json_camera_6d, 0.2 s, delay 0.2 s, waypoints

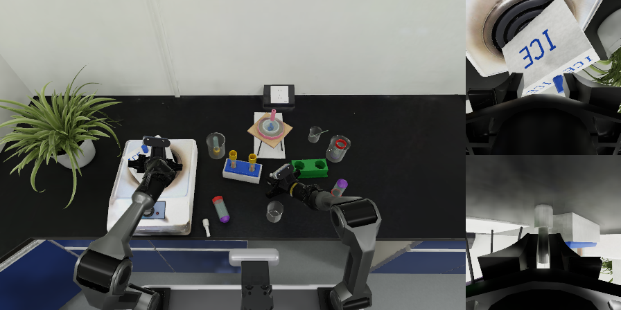R 153 89 1097, -53 -26 81, -78 52 -35, 11. L -263 24 931, -34 -12 93, -93 -9 -35, 49. Camera 998, -2 -57 -82
{"right": {"position": [0.153, 0.089, 1.097], "rotation": [0.332, 0.811, 0.481, -0.779, 0.524, -0.345], "gripper": 0.011}, "left": {"position": [-0.263, 0.024, 0.931], "rotation": [-0.125, 0.989, 0.081, -0.932, -0.089, -0.350], "gripper": 0.049}}

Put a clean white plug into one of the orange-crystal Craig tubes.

{"right": {"position": [0.149, 0.081, 1.093], "rotation": [0.333, 0.800, 0.499, -0.771, 0.536, -0.345], "gripper": 0.001}, "left": {"position": [-0.239, 0.055, 0.935], "rotation": [-0.505, 0.859, -0.077, -0.811, -0.504, -0.298], "gripper": 0.042}}
